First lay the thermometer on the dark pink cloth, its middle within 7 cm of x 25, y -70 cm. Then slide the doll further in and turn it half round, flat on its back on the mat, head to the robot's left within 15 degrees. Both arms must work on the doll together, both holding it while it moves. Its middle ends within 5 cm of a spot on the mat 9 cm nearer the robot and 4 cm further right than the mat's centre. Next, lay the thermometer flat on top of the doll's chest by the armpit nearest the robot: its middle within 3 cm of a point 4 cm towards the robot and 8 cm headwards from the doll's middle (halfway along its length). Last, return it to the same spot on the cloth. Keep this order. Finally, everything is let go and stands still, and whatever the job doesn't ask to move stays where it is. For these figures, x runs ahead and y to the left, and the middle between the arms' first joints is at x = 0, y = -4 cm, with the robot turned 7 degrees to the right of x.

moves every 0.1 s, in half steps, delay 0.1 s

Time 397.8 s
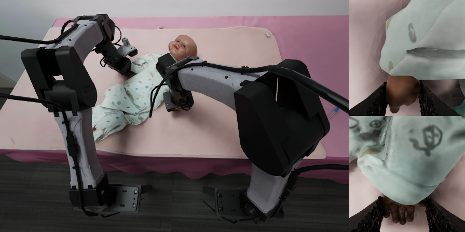C566 R498635322495599512597502523050 L439633366510598514583499444036

R499444502 L502442501
R500446503 L504446501
R505450504 L506452502
R506454505 L506456505505500496490
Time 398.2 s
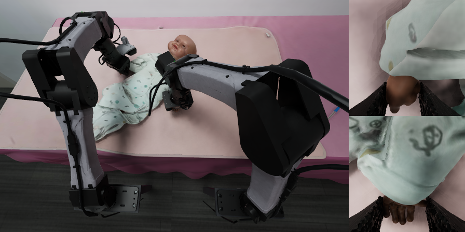C566 R497633321493599510597505523050 L438631366508599512583500444036

R508456506505500496490 L508458506506500495490
R508456506505500496490 L510458507506500495490
R508456506505500496490 L510458507506500495490
R507458508507500498490 L508460509506500495490
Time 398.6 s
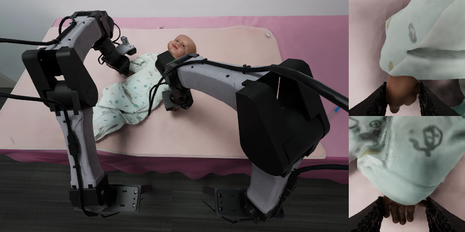C566 R497632321493599510597505523050 L438630366508599512583500444036

R508466506507500498490 L510468507506500495490
R509474504507500498490 L511478506506500495490
R508482503 L508486506505500496490
R505486506 L505486506
